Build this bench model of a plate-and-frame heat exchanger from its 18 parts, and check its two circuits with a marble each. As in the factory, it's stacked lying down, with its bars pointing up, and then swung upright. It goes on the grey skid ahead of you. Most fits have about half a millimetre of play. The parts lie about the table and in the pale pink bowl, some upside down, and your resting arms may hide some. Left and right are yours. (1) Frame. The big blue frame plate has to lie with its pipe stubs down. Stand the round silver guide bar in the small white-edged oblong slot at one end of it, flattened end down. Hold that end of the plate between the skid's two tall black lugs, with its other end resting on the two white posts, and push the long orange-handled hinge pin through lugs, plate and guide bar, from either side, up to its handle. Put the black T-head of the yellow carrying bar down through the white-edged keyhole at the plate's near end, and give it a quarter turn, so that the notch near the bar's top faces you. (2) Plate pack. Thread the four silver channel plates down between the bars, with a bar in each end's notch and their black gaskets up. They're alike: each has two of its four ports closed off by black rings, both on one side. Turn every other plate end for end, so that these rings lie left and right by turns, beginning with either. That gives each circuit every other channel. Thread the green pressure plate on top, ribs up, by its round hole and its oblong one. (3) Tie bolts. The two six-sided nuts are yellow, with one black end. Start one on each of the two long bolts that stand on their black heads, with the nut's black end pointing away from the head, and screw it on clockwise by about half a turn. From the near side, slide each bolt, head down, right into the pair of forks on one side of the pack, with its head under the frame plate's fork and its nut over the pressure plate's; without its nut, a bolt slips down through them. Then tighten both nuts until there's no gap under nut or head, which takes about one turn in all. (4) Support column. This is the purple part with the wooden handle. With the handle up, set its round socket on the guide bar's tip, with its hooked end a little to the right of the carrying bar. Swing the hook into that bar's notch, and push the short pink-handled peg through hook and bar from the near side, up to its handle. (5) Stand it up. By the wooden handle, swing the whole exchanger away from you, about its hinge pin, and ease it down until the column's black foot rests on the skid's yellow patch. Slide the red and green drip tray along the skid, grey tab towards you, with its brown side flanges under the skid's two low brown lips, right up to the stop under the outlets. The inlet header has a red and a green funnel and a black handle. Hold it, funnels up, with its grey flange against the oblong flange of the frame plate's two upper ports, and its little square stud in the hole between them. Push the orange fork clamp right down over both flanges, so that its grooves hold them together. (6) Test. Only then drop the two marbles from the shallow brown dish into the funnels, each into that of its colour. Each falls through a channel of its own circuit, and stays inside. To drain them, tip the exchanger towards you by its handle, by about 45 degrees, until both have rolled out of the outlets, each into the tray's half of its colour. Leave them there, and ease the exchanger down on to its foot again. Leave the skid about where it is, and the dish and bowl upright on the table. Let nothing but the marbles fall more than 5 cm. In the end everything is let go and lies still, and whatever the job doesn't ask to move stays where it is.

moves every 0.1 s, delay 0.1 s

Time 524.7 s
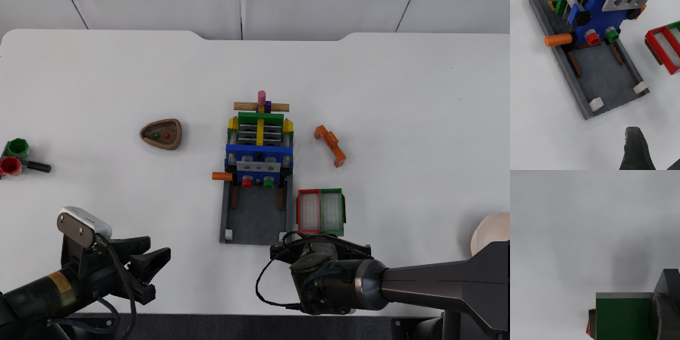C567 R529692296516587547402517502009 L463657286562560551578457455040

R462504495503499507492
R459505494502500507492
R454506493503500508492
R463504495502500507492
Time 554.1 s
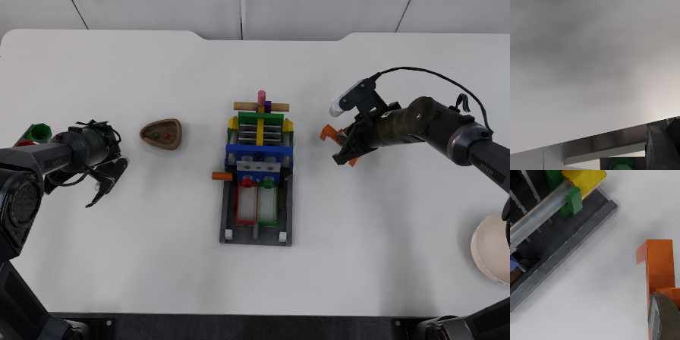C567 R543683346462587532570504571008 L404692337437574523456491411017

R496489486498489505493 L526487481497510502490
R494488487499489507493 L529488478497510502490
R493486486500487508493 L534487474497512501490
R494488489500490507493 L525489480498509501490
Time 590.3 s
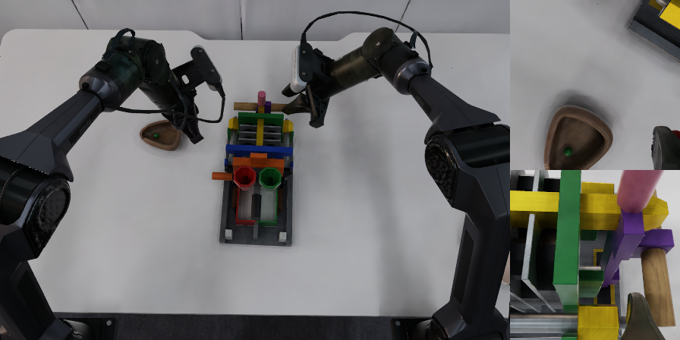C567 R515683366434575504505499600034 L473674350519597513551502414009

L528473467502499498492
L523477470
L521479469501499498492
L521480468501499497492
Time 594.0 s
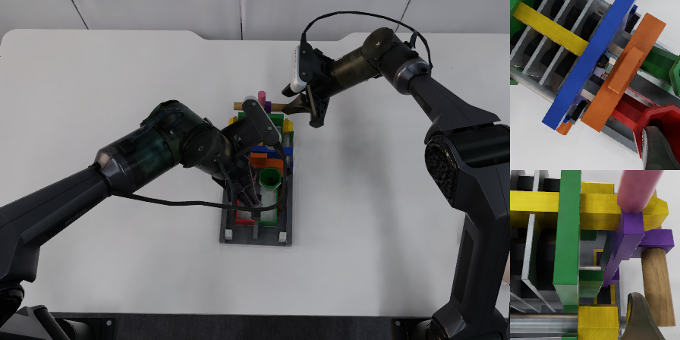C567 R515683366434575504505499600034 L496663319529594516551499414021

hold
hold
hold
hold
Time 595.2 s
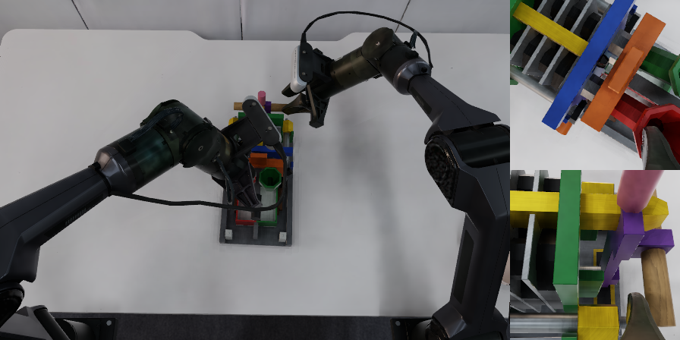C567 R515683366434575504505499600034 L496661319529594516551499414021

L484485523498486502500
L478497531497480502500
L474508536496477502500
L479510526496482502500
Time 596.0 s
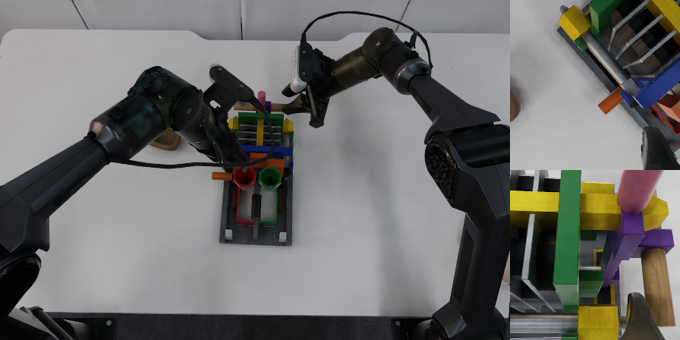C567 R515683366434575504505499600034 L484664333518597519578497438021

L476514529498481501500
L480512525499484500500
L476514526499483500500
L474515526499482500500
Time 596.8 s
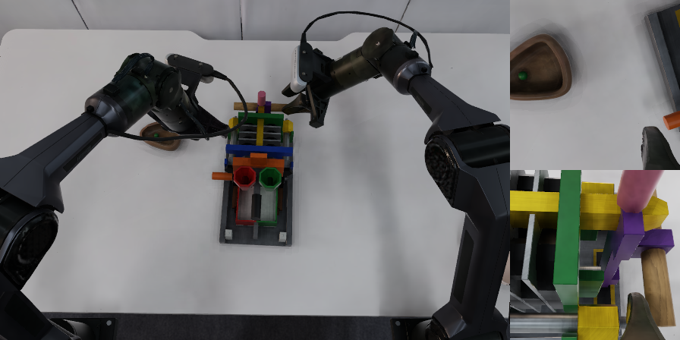C567 R515683366434575504505499600034 L469675346508598519595498470021

L471516522499483500500
L469518522499482500500
L472516520500483500500
L470518519500482501500
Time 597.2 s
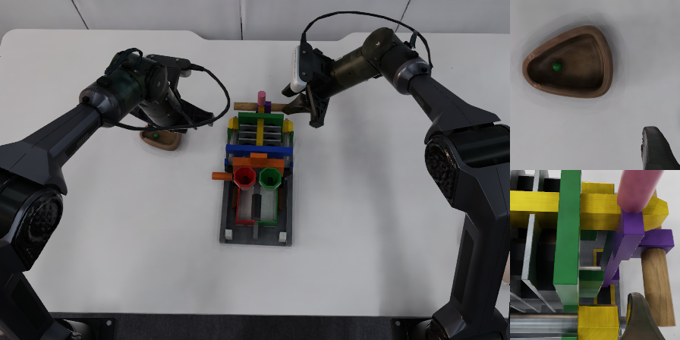C567 R515683366434575504505499600034 L460682352504598517599498489021

L468520518500482501500
L468520517499483501500
L470520515499484500500
L474519512499486500500
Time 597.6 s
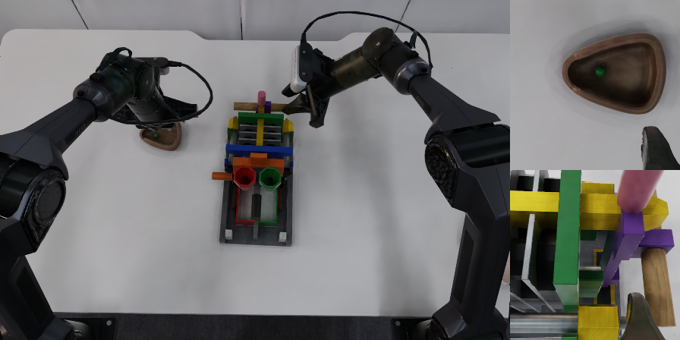C567 R515683366434575504505499600034 L451689356499599516600500507021

L478516512500488500500
L481513510501491500500
L487512508501494500500
L492511507501496500500
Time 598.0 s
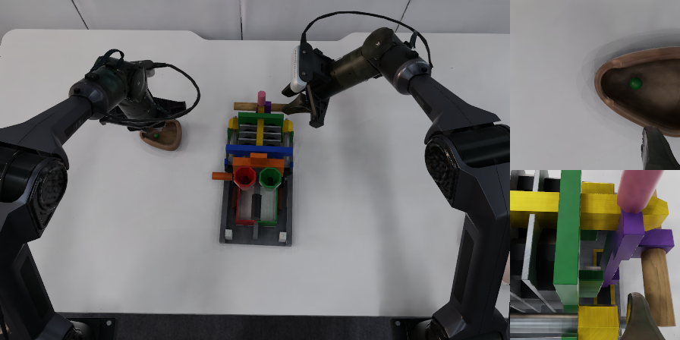C567 R515683366434575504505499600034 L446694358498599516599499517021

L494511504
L495510503
L495509503
L495510503
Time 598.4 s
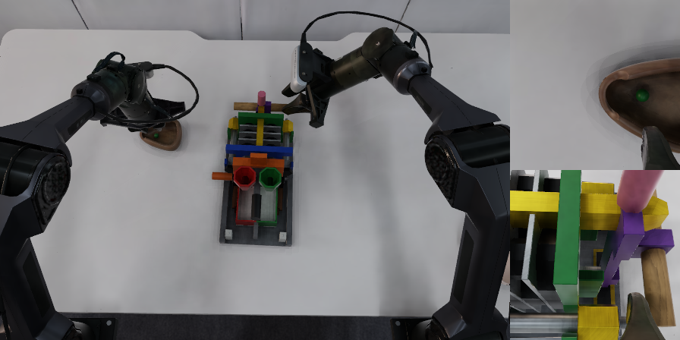C567 R515683366434575504505499600034 L445697359498599517598499517021

L495510502
L495507502
L495504501
L495502501
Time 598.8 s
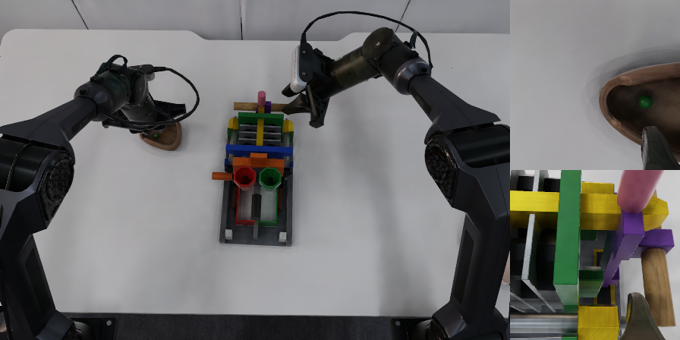C567 R515683366434575504505499600034 L445700360498599517598499518021

L495501501
L495501501
L495501501
L496501500
L498500500
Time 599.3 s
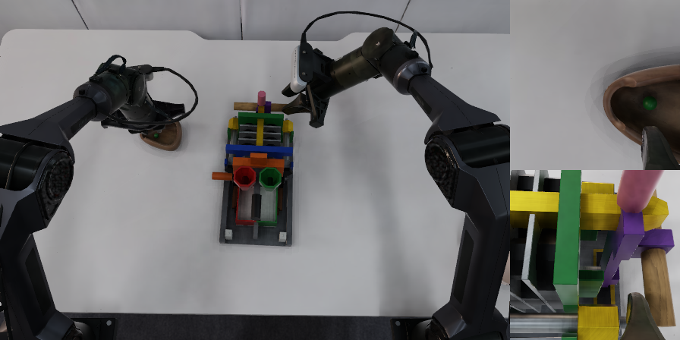C567 R515683366434575504505499600034 L444700360497599516598500519021

hold
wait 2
L500509502
L501517503
L501516503
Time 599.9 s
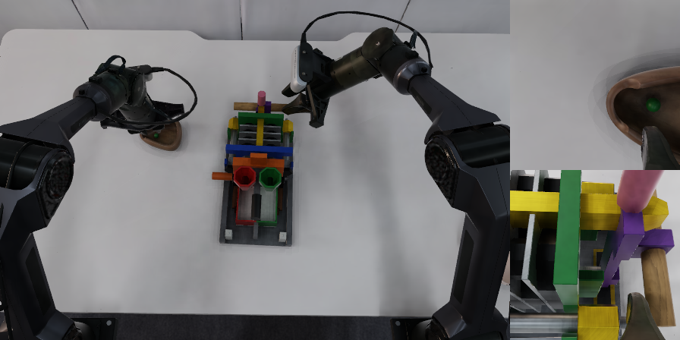C567 R515683366434575504505499600034 L444702360497599516598500519021

L501515503
L501513503
L501510503
L500509503
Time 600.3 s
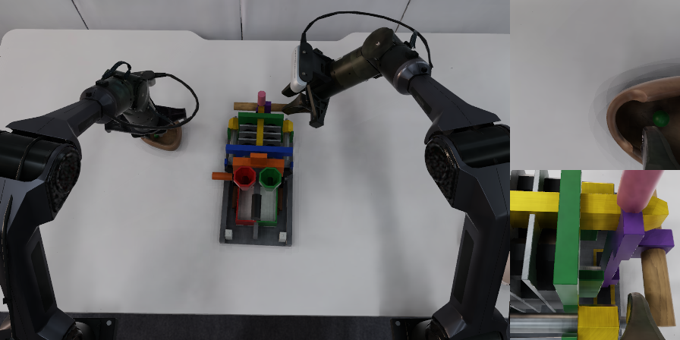C567 R515683366434575504505499600034 L444707361497599516598500519021

L500508503
L500507503
L500507503
L500507504
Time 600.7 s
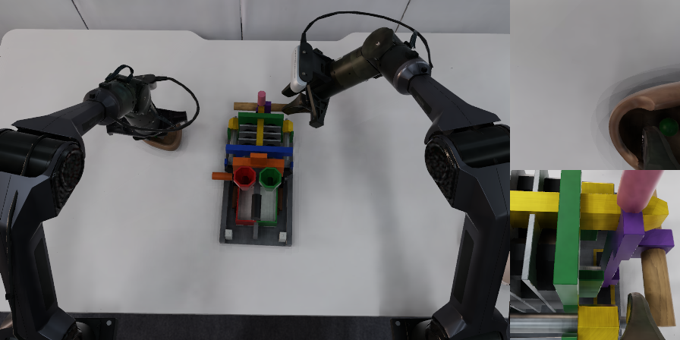C567 R515683366434575504505499600034 L444710361497599516598500519021

L500508504
L500505503
L501502503
L501499503
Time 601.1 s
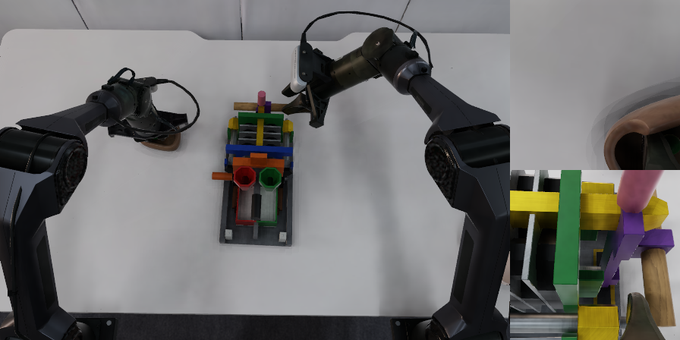C567 R515683366434575504505499600034 L444712361497599515598500519021

L501499503
L501499503
L501499503
L501498503
L501499502
hold
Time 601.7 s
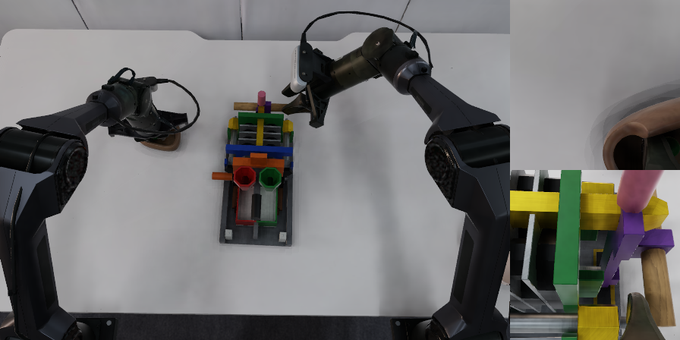C567 R515683366434575504505499600034 L444712361497599516598500519021

hold
L500499501500500500479
L500500500500500500479
L500500500500500500492
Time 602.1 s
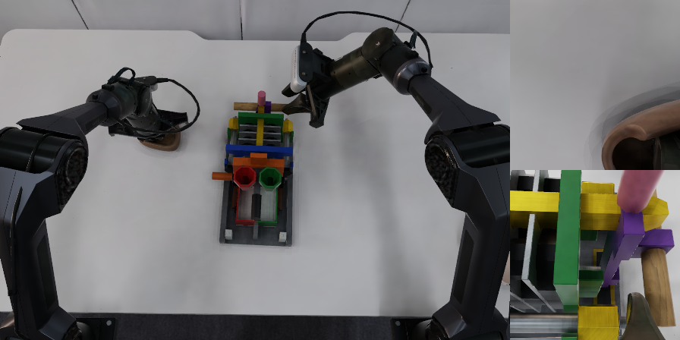C567 R515683366434575504505499600034 L444712362497599516598500519009

L500500499500500500492
L500500499500500500492
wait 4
L501489497
L502479494
L502469493
L502464492
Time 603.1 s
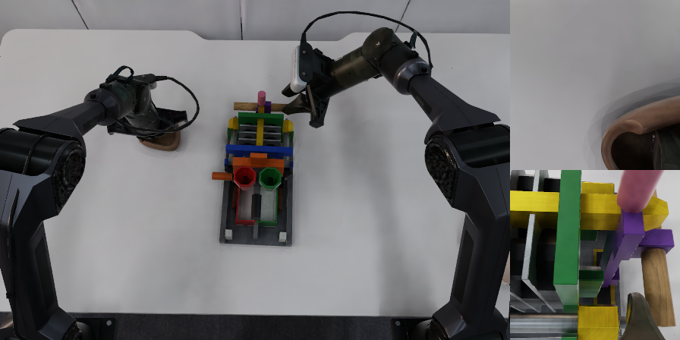C567 R515683366434575504505499600034 L444707362497598518598499519009

L511458489500502500492
L520454486500505501492
L533451483502508501492
L542450481503511501492
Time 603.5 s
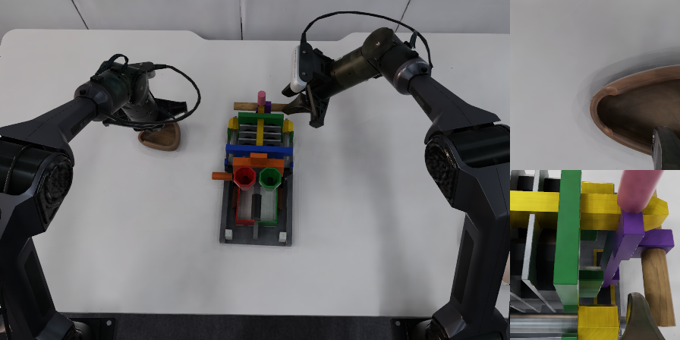C567 R515683366434575504505499600034 L449694359497598519599500516009

L548451480504512501492
L551452478505513501492
L551454475506513501492
L551455473507513501492
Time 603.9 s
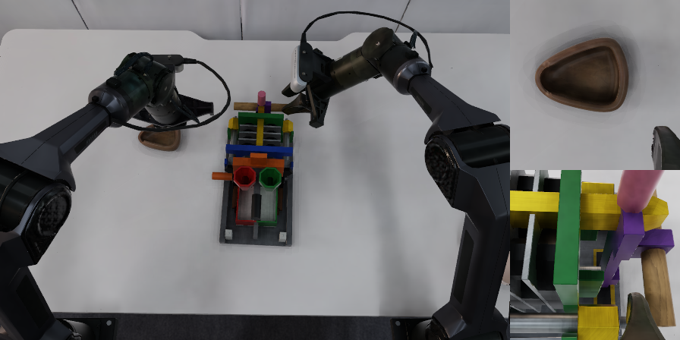C567 R515683366434575504505499600034 L465679352500597524600500501009

L550457470507512501492
L549458468507512500492
L542464469507511499492
L535469472506510499492
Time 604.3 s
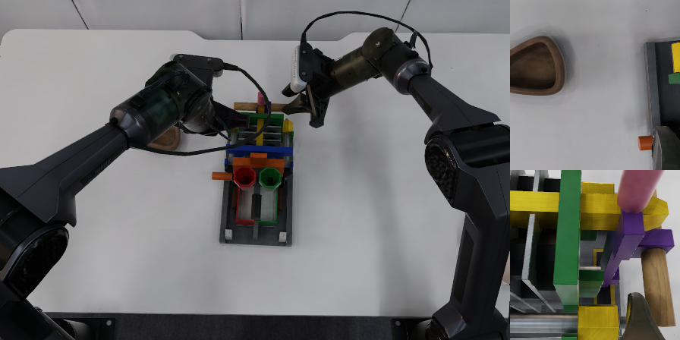C567 R515683366434575504505499600034 L482667343504595532599501486009

L531472474506509499492
L519481481504506500492
L519481480504506499492
L522480477504506499492
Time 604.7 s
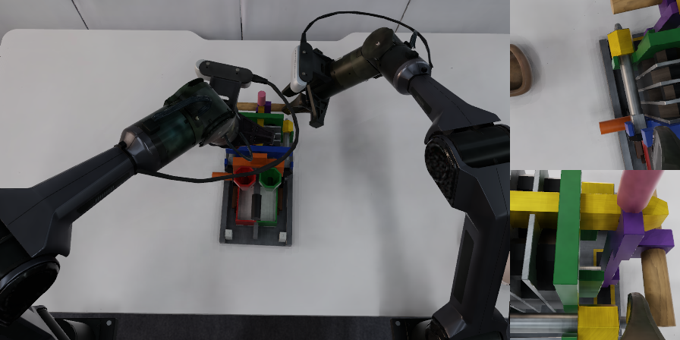C567 R515683366434575504505499600034 L490661336508593537598501478009

L526478471505508499492
L519484478504506499492
L519485477504506498492
L521487474505507498492
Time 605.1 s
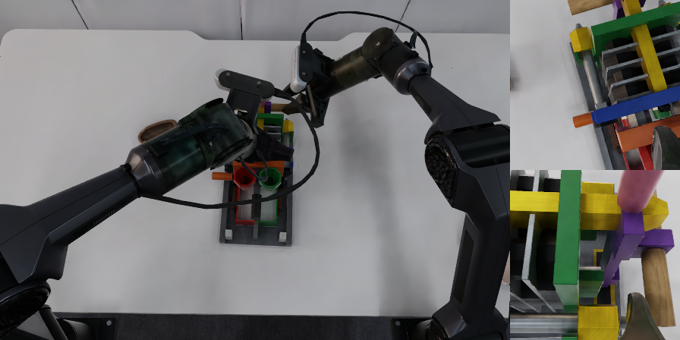C567 R515683366434575504505499600034 L498656329512591540596500470009

L522488473505507498492
L521496474505507497492
L518503479504506497492
L514506484504504497492
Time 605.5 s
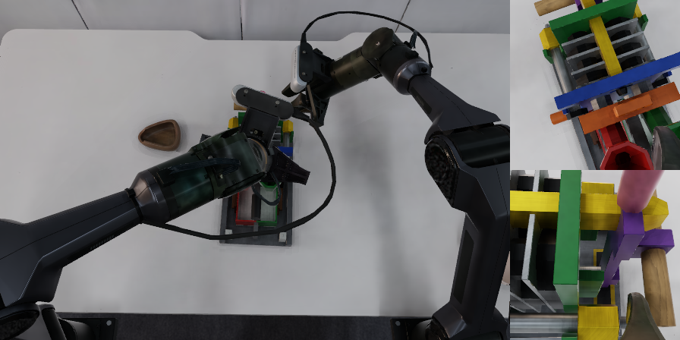C567 R515683366434575504505499600034 L505655321517588544593500463009

L509509490502503498492
L505509495
L503508498
L502506499
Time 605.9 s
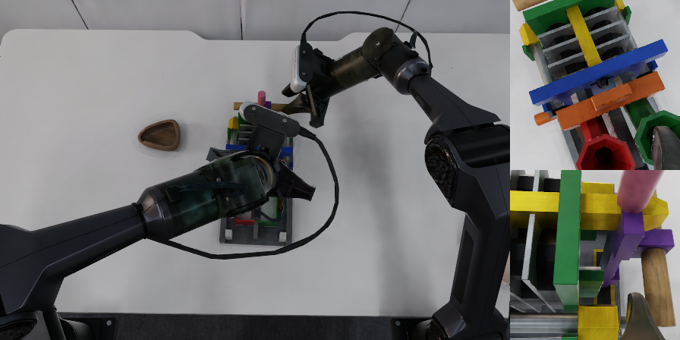C567 R515683366434575504505499600034 L506658319519588544592500462009

L502506499
L502507499
L501509500
L501510500
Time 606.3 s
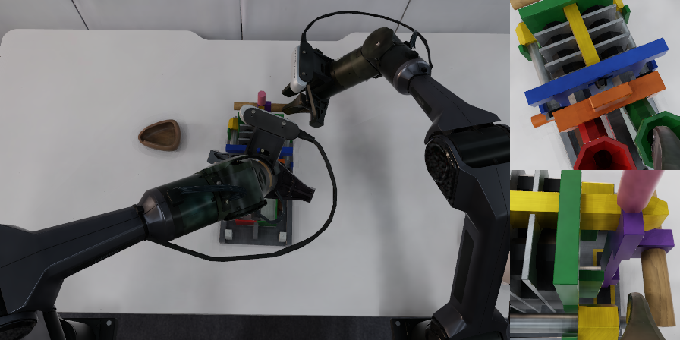C567 R515683366434575504505499600034 L507660319520587545592499461009

L501510500
L500507500
L500504500
L500503500
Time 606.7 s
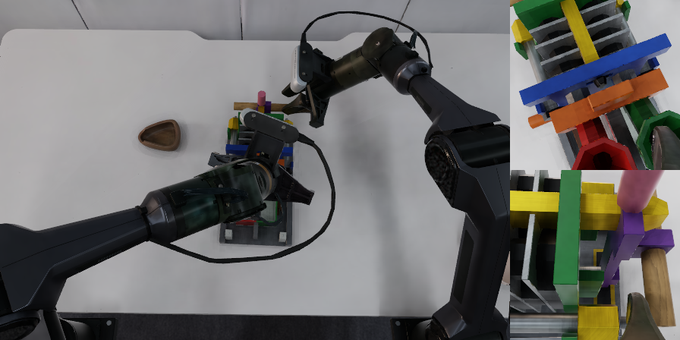C567 R515683366434575504505499600034 L507662319520587545592499461009

L500502500
L500502500
L500502500
hold
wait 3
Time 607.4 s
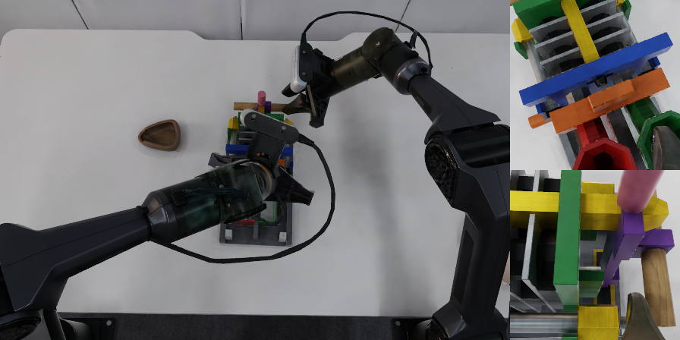C567 R515683366434575504505499600034 L507662319520587545592499461009

hold
L500500500500500500514
L500500500501500500513
L500500500501500500510
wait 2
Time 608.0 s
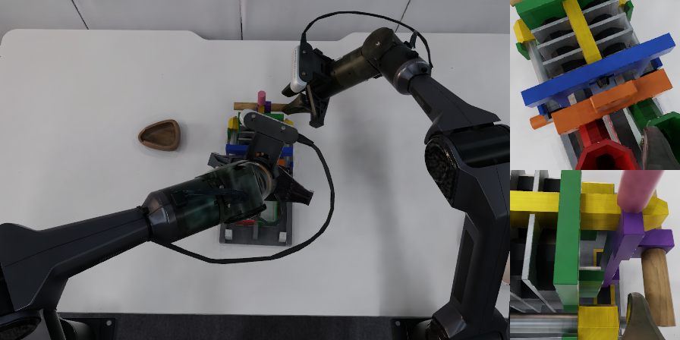C567 R515683366434575504505499600034 L506663319519587546592500461021

hold
hold
hold
hold
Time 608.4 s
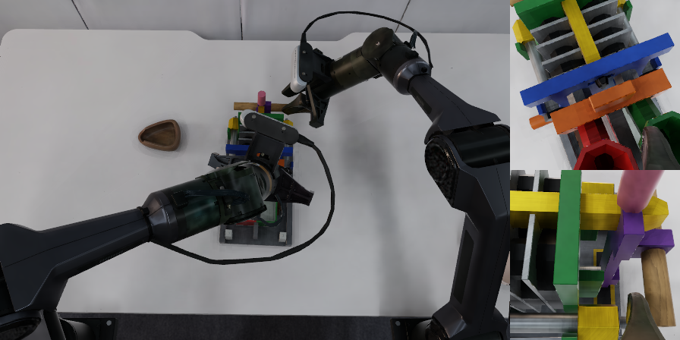C567 R515683366434575504505499600034 L507663319520587545592500461021

hold
hold
hold
hold
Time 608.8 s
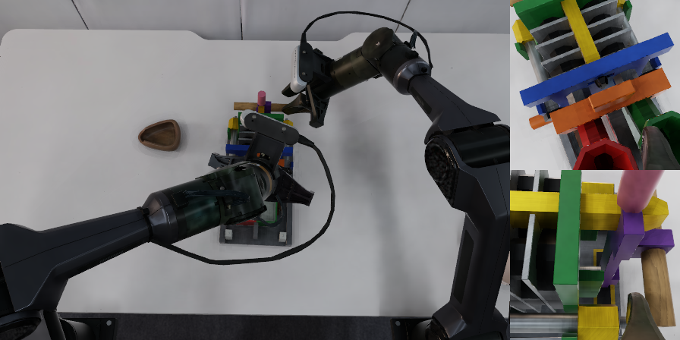C567 R515683366434575504505499600034 L507663319520587546592500461021

hold
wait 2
R494505500 L500489500
R488510500 L499479500
R485513500 L487476496497500499500
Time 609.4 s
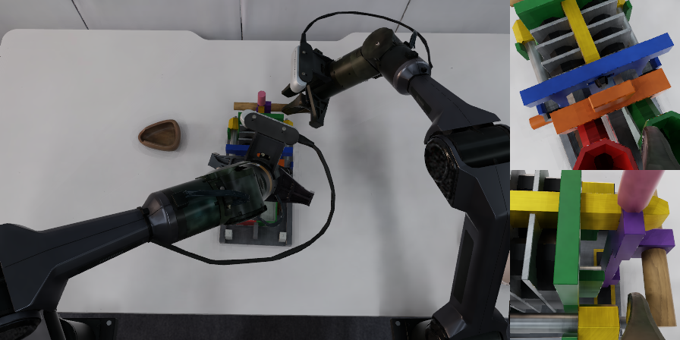C567 R515684365434575503504500600034 L507661319519587546592500461021

R484513502 L475477492494499496500
R487511503 L465486486492498493500
R490509504 L458497484490497492500
R491506504 L461503483490497492500
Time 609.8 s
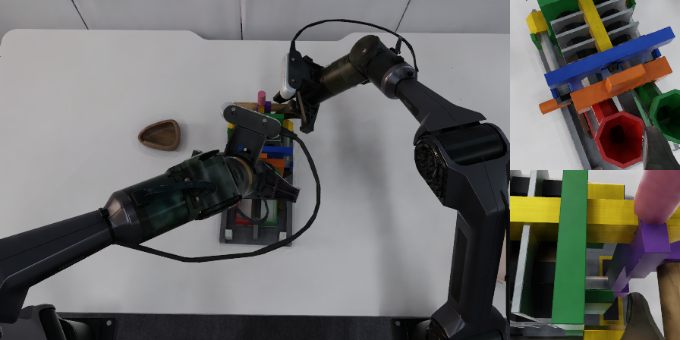C567 R511688365434575502504501600034 L497656315524588540592492463021

R493504504 L475502488493498493500
R495502503 L481501489495498492500
R497500503 L484501491497498493500
R498499503 L484501491497498493500
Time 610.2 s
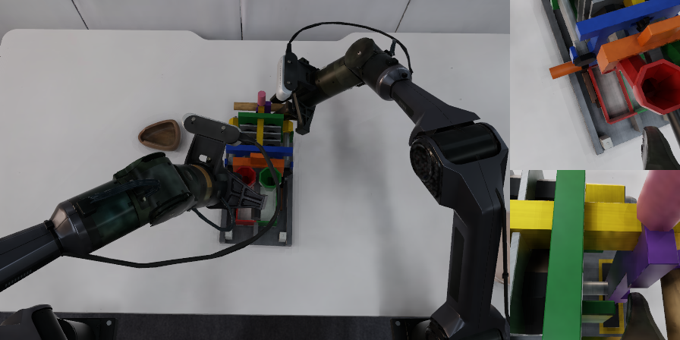C567 R509690365434575502504501600034 L489657311529589535592483466021

R498500503 L486500492498498494500
R498500503 L489499494498498494500
R498500502 L491499495498498495500
R498500501 L493498496499499495500
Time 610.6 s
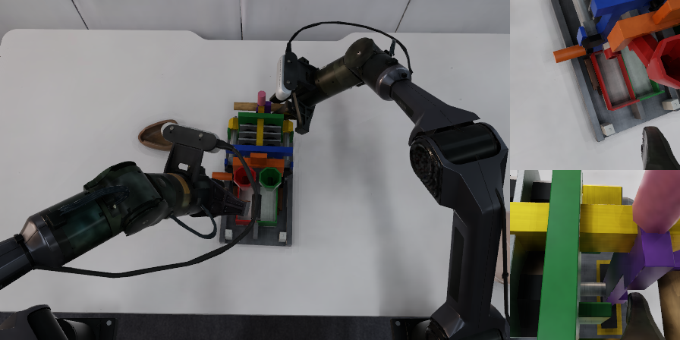C567 R509690366434575503505500600034 L484658308533588534592478468021

L493498496499499496500
L493499497499499496500
L493499497499499496500
L496498498499499497500
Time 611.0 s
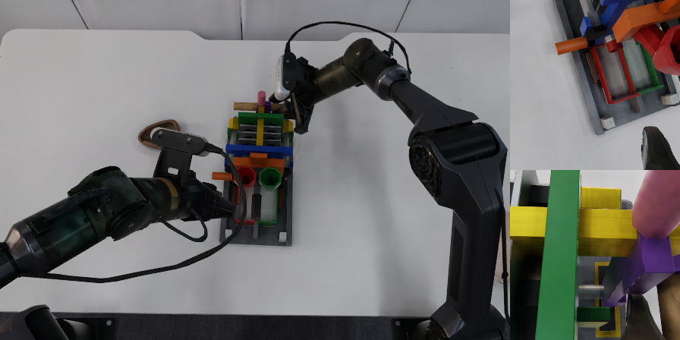C567 R509690366434575504505499600034 L482659307535588533592475469021

L499497499
L500497501
L500497501
L500497501
L500497501
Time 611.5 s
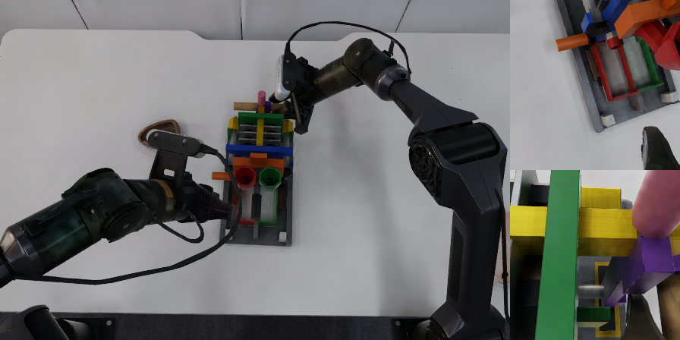C567 R509690366434575504505499600034 L481658306536588533592474470021

L500498501
hold
hold
R500500500500499500466
